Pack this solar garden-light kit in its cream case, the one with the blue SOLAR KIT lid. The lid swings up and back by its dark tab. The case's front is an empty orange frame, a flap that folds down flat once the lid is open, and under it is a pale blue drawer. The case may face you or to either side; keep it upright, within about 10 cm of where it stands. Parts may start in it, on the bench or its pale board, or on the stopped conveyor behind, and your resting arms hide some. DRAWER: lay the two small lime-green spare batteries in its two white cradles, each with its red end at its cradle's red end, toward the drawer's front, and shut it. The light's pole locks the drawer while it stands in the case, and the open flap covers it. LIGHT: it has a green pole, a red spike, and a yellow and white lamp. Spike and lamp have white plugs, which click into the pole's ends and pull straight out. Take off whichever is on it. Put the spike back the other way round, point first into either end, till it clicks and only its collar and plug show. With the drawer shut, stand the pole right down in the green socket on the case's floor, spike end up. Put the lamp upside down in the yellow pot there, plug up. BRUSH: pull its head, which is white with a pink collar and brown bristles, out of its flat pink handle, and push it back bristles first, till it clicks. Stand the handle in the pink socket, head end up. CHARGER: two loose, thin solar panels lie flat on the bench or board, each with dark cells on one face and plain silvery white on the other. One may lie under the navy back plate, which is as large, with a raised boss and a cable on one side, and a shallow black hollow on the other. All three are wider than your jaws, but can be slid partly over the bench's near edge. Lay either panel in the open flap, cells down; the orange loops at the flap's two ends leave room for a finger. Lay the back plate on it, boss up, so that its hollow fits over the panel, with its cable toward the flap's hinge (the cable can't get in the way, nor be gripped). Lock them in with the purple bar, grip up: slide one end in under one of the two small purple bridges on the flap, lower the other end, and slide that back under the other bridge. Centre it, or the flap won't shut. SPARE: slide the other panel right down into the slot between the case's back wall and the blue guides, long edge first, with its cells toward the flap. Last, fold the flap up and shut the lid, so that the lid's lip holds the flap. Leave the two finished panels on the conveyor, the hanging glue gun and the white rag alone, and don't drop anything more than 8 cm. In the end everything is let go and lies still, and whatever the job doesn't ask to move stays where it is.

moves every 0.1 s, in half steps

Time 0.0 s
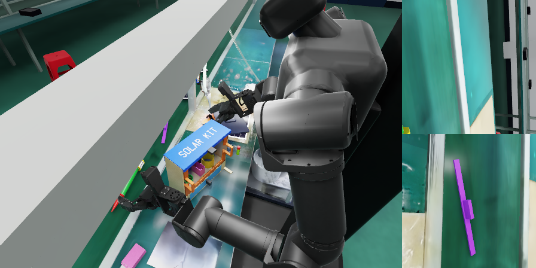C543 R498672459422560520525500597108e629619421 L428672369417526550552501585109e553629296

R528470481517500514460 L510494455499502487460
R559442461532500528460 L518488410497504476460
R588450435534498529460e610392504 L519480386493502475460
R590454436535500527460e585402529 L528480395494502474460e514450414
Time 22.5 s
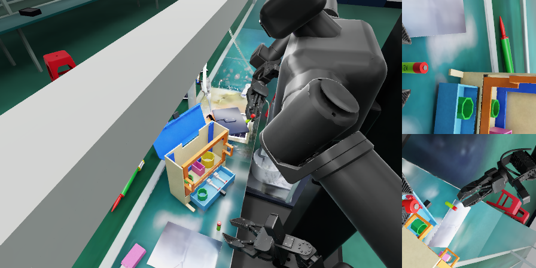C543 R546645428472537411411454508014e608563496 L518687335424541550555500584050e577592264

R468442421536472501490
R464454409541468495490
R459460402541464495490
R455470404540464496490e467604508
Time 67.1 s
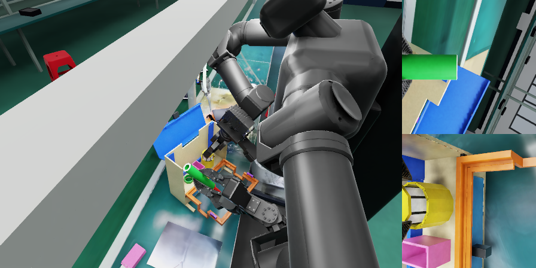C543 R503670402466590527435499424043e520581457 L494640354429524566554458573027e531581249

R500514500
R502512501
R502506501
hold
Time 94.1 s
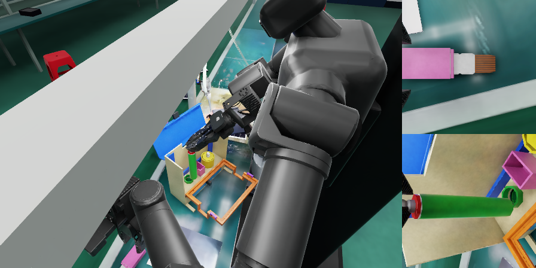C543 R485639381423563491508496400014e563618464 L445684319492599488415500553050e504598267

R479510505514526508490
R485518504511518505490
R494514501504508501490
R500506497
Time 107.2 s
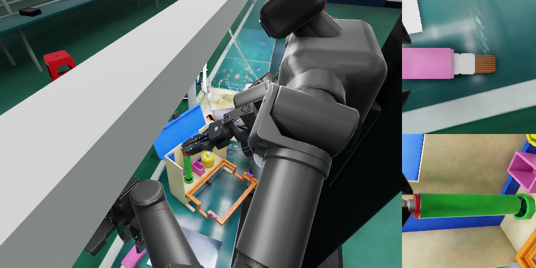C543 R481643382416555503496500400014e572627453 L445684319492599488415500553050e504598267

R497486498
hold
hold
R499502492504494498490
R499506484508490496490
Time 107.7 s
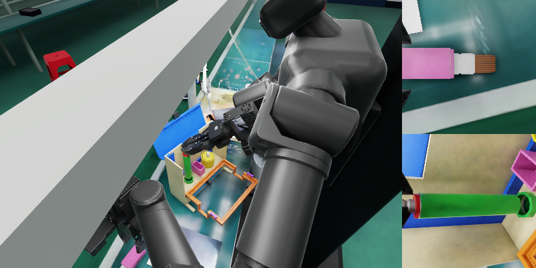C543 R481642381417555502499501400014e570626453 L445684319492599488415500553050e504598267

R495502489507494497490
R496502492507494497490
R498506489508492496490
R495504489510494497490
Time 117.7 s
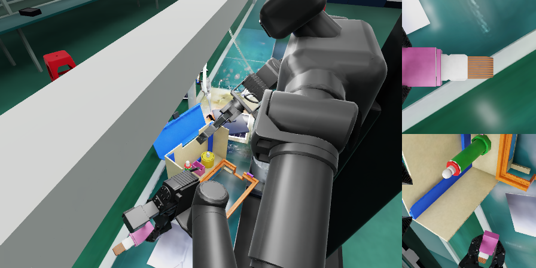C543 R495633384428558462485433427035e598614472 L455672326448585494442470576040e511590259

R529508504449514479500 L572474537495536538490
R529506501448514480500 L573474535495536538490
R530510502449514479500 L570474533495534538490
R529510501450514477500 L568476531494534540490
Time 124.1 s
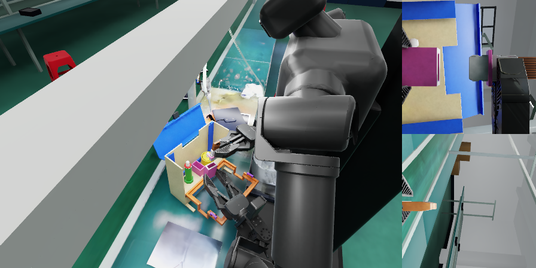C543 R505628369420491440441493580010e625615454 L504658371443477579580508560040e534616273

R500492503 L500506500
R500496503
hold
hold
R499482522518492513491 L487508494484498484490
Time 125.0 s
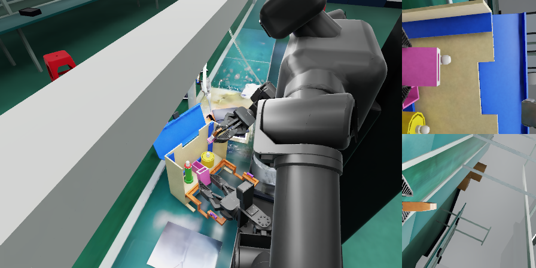C543 R505620379431495428437455564010e620606470 L500663368438516577578503562040e527599259

R494460550545484534491 L549490493474512457490
R495468545545486534491 L552468493481522457490
R495474541546488532491 L546446494487528459490
R493482537546492532491 L524462497493516478490
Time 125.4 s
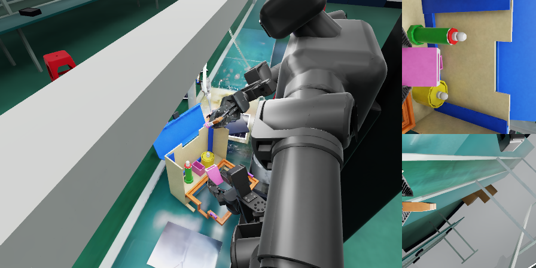C543 R505615388438505422447424538010e615596482 L509657366458542581585487551040e517580252

R493486534546494532491 L504484501498504496490
R491494530546496532491
R490500525546498532491
R491506520544500531491
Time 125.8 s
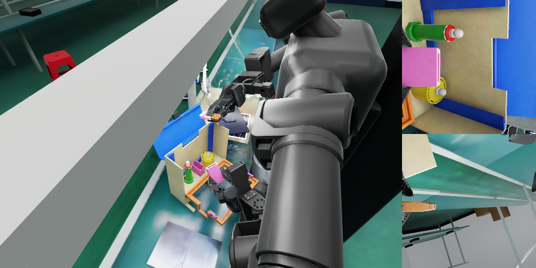C543 R503615394437517424467406507010e613587488 L509656366460543581586486550040e516577252

R492508519545502530491e494460518
R492512514545502530491e497468515
R494514508544502531491
R493518503544502528491
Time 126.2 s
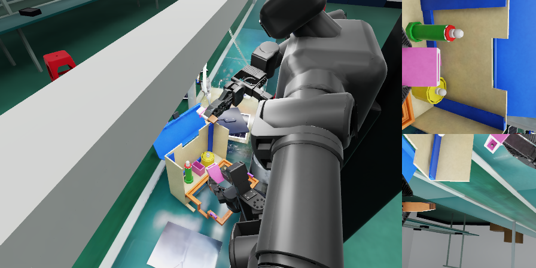C543 R500619397430526433489404474010e613583490 L509656366460543581586487550040e516577252

R494522498545502527491
R491522496544504528491
R490524493544504528491
R492524484541504529491
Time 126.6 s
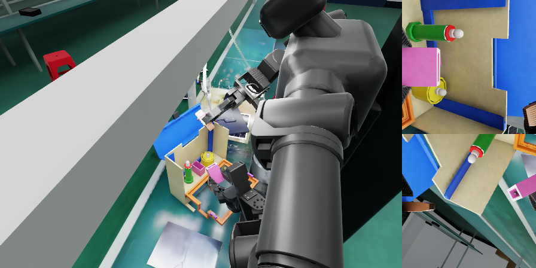C543 R498625397422532446508419442010e615590485 L509656366460543581586487550040e516577252

R491522479541502529491
R495522452532500530491
R494520432526498536491
R499524408516494536491
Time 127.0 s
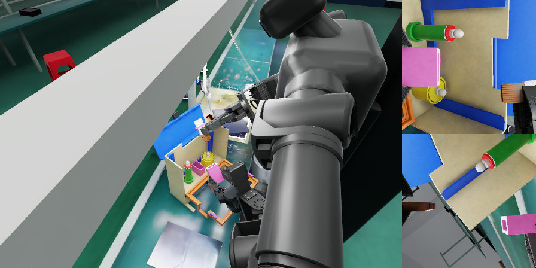C543 R496629387415523453527441424010e618604473 L509656366460543581586487550040e516577252

R501526395512490535491
R511536422505494521491
R519546452500498507491
R513532478
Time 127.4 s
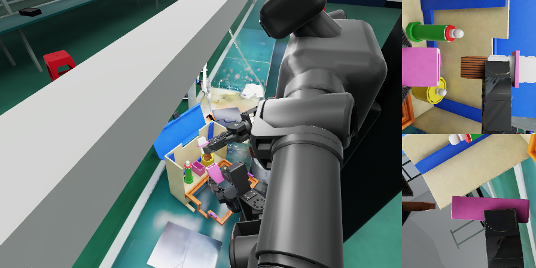C543 R498636374414513450537449423010e619614461 L509656366460543581586487550040e516577252

R507512490
hold
hold
R501504498498498496491
R501510498497498493491
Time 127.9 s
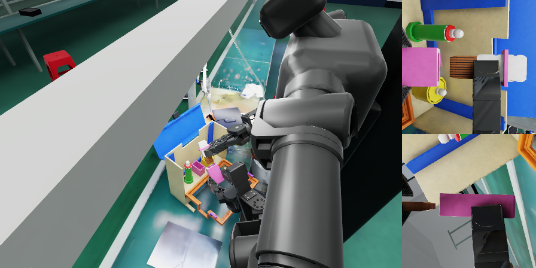C543 R499637373415514450536447424010e620614460 L509656366460543581586487550040e516577252

R501510498498498496491
R501508498
R504512498
R502508497
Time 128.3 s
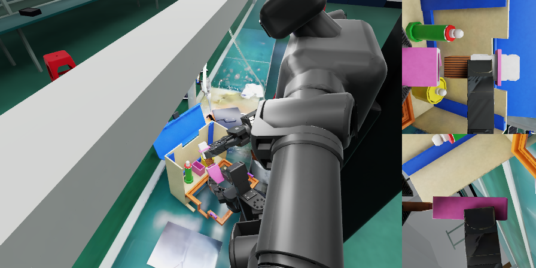C543 R499639373415515449536446424010e620614460 L509656366460543581586487550040e516577252

R502504497
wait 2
R502502497
R504502498500500497491
R505508496
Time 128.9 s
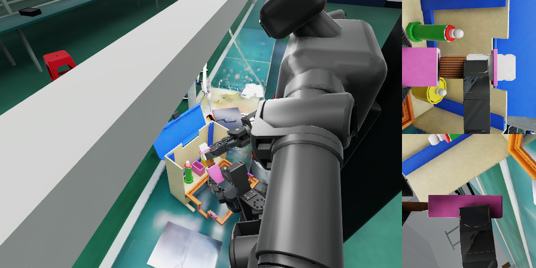C543 R500640373415515449536445424010e620615460 L509656366460543581586487550040e516577252

R505510493
R503510495
R505508496
R506510495
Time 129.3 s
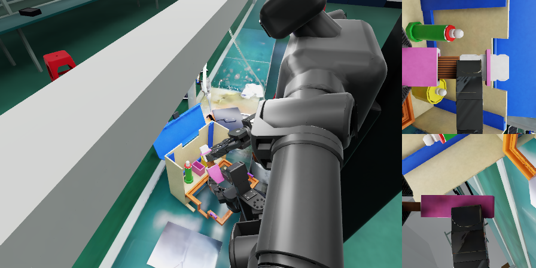C543 R500641372415516449535445424010e620615459 L509656366460543581586487550040e516577252

R505510493
R505510493
R505512493
R505510496
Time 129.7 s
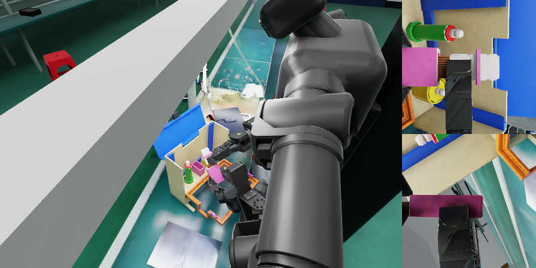C543 R501643371415516449535445424010e621615458 L509656366460543581586487550040e516577252

R505510496
R506510495
R505510493
R502504497
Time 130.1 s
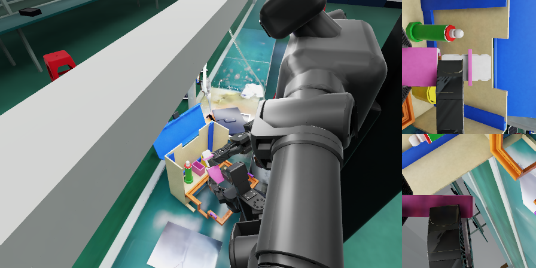C543 R502645370415516449535445424010e621615457 L509656366460543581586487550040e516577252

hold
hold
hold
R500500500500500500522
R500500500500500500522
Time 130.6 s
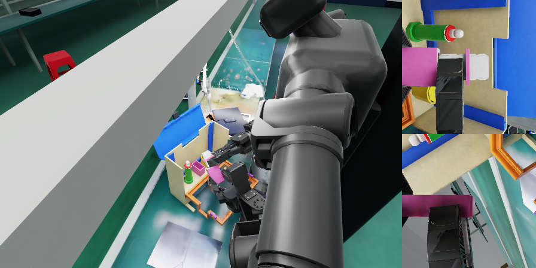C543 R502645370415516449535445424018e621615457 L509656366460543581586487550040e516577252

R500500500500500500518
R500500500500500500508
hold
hold
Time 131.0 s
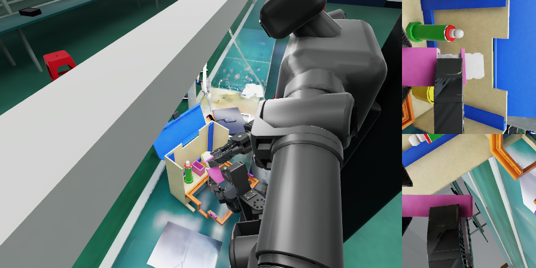C543 R502645370415516449535445424031e621615458 L509656366460543581586487550040e516577252

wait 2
R497492505503494492500
R491484509506490485500
R485474514513482478500
R490480510518476471500
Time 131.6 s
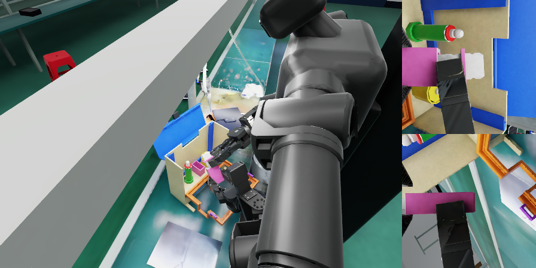C543 R503645370423529443533443425031e616614463 L509656366460543581586487550040e516577252

R485474514520472472500
R484474513518472471500
R477474515520474472500
R475476514520474472500
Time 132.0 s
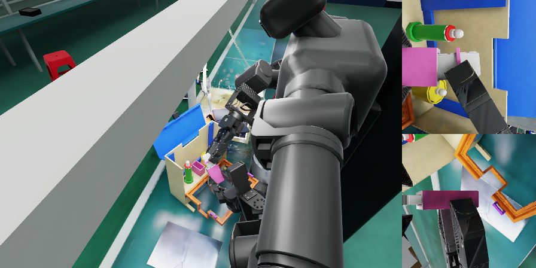C543 R504643371451557434534443425031e591617470 L509656366460543581586487550040e516577252

R475478514520474472500
R476482513518474471500
R479486512519472469500
R482488512520472468500
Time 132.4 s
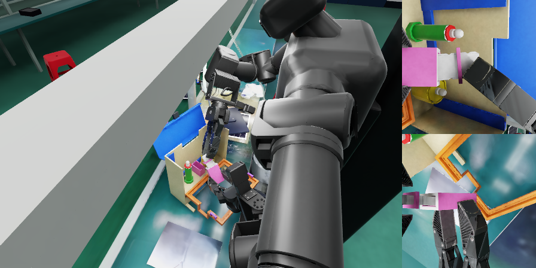C543 R502640373481574435534443425031e561611471 L509656366460543581586487550040e516577252

R482488512520472468500
R485490511520472468500
R486494510514484483483
R488500506507496497483
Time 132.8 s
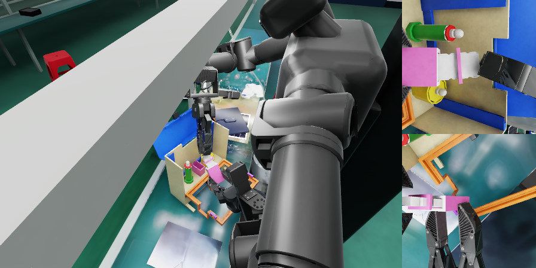C543 R500638374504581442535444425023e540600469 L509656366460543581586487550040e516577252

R500502503502500501487
R499500502500500500495
hold
hold
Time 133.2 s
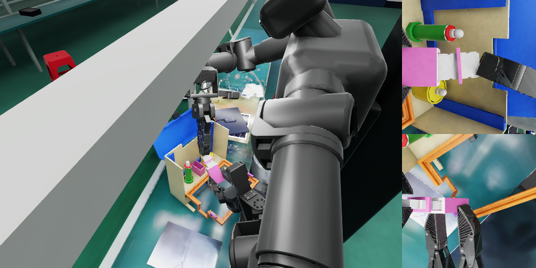C543 R500638374504581442535444425015e541600469 L509656366460543581586487550040e516577252

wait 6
R502502501
R503504502
R506510499 L498494503
R509514494 L495490507
R509516491 L493486507
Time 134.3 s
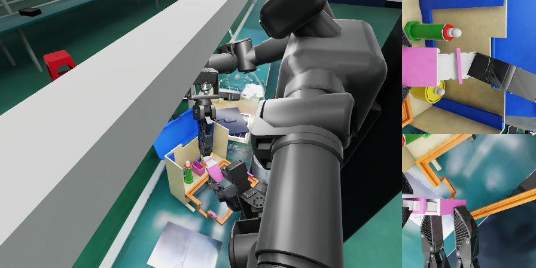C543 R501640374504581442535445425015e541601469 L509655367460543581586486550040e515577252

R509516491 L493486507
R510516490 L493486507
R511518488 L492480511
R513520489 L490474515
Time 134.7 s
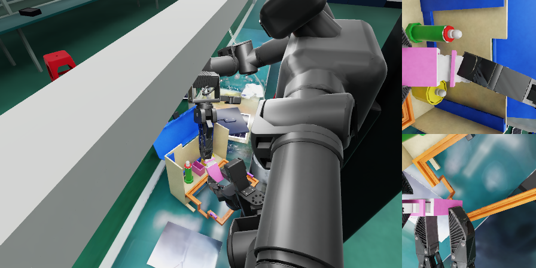C543 R502643372503581442535445425015e542603468 L508654367460545580586487550040e514575252

R515520489 L487468518
R514520490 L487478511
R515520489 L484472516
R518522488 L483464520508500503490
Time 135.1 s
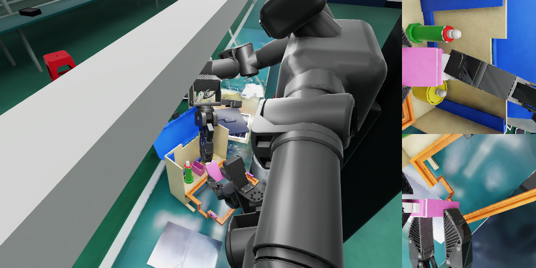C543 R502645371502581442535445424015e543604467 L508655366461548579585487550040e514574252

R521522488 L481458523509500504490
R523522489 L480454528511500505490
R525524489 L480448532514498505490
R526526487 L477442535514498505490
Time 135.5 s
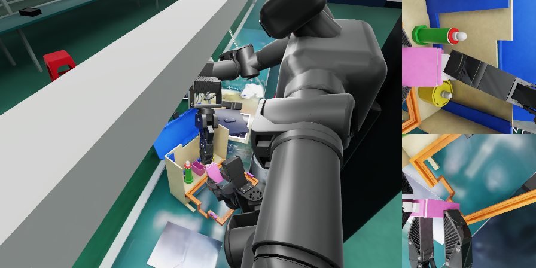C543 R502646370501581442535445424015e544606467 L508656365462551577585487551040e513573252

R528526485501496496500 L476438537515500506490
R528522488501496496500 L477436540519500508490
R529520491501494496500 L477436543519500508490
R500500500500500500500 L500500500500500500490
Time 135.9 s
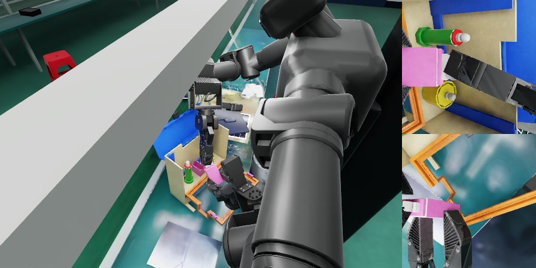C543 R501647370500581442535445424014e544606466 L508656365462553576585488551040e513572252

hold
R503502500 L497492505
R503504500 L497492505
R504504498 L497492505
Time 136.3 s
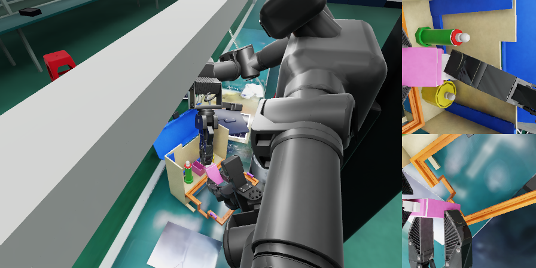C543 R501646370500581442535445424014e544606466 L508656365462552576585488551040e513572252

R504504498500500500486 L497492505
R504504498500500500486 L497492505
R504504501501500498490 L498494506
R504504501501500498490 L498494506
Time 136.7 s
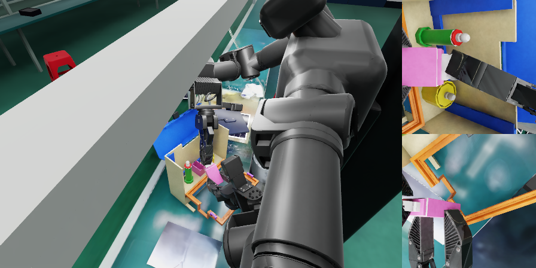C543 R501646370500581442535445424011e544606466 L508656365462552576585488551040e513572252

R503504500501500498490 L498494506
R503504500 L497494505
R504506498 L498494503
R506506499 L499494504502500501524
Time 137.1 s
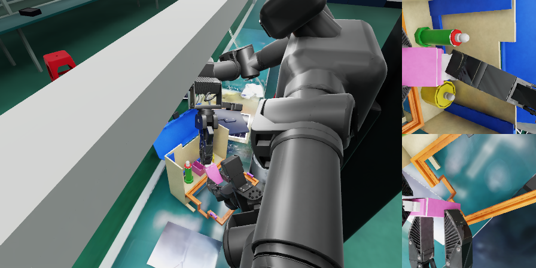C543 R501646370500581442535445424011e544606466 L508656365462552577585488551041e513572252

R506506499 L499494504502500501524
R503504500 L500502500498500499519
L502510494497500498508
L503506495
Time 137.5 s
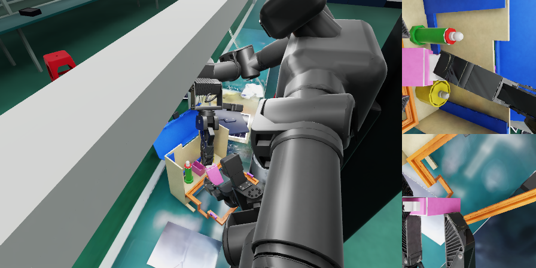C543 R502647370501581442535445424010e544606466 L508655366462551577585487551062e513572252

L501504496
L501504496
L501504498
L514484470
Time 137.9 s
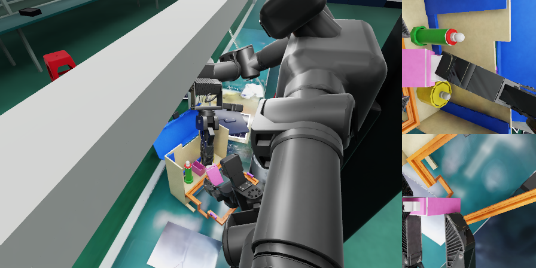C543 R502647370501581442535445424010e545606467 L508654365462551577585487551063e512571252

L523466443
R492506514498516503491 L484482442501482498500
R484510526495534504491 L436500455502464497500
R494512530497540500491 L408510464504456498500
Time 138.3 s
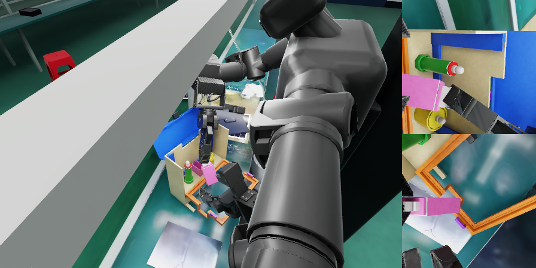C543 R499648373490581442523445420010e552609469 L501652354449551570575486565063e511565252

R497510525500538500491 L398510467506454499500
R499506519510534500491 L393510471504456498500
R501502516517532500491 L394512474501460496500
R504494508523528499491 L392516482493474490500
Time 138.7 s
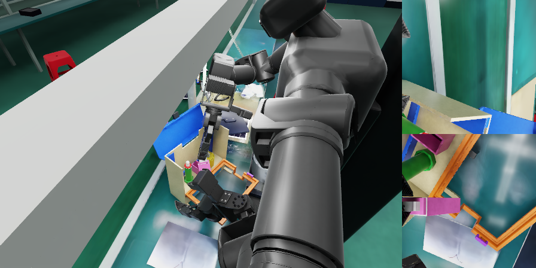C543 R497649379475586455501454411010e561613470 L480656347434554551551483584063e511569252

R508494506527526497491 L395522489487484481500
R507490497526526499491 L406522494480498476500
R507490497527526497491 L418528498478508469500
R508490496525526496491e457502467 L428536491474510467500
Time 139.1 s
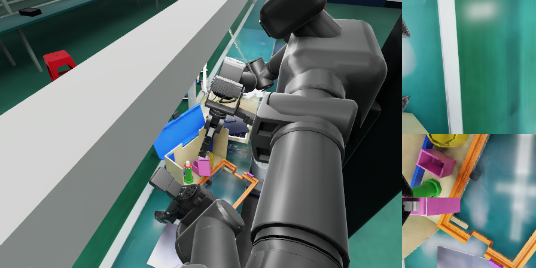C543 R497648381471594481479474406010e556615463 L465666343449577539546486588063e507564254

R505490496526526499491e430470492 L434542485472510468500
R502490504530524499491 L447556475473500466500
R501490506531522498491 L451564465473490466500
R496490517534522500491 L460576457468484465500
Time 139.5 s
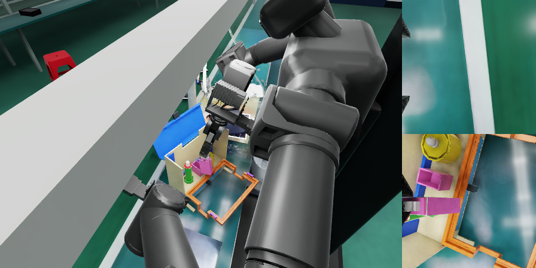C543 R498647381474596504458493409010e535598462 L458681335474595518542494591063e504578258

R491488520537524504491e354310440 L461578455468482465500
R487490525531524505491e399350431 L473544479484490481500
R478492534525524506491 L482510497498496496500
R473504545506524509491 L496498502
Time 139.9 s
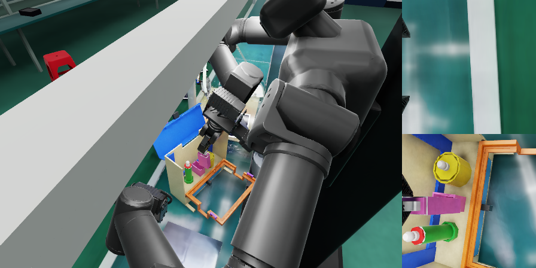C543 R496646386475594525442506419010e516573453 L454688331484599507536499593063e500590265

R469512554494524513491e510472534 Le503508502
R483532544493518507491e509482529
R490538525497508505491
R499528512
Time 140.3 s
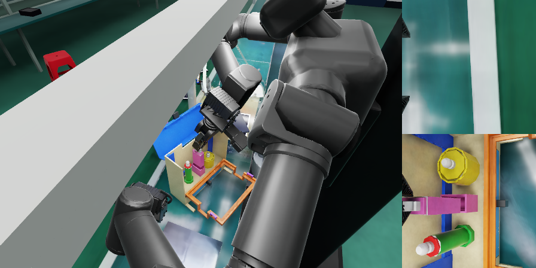C543 R493651392473593524434500425010e517571456 L454688331485599507536499593063e501591265

R501512506
hold
hold
R499506502503500502491
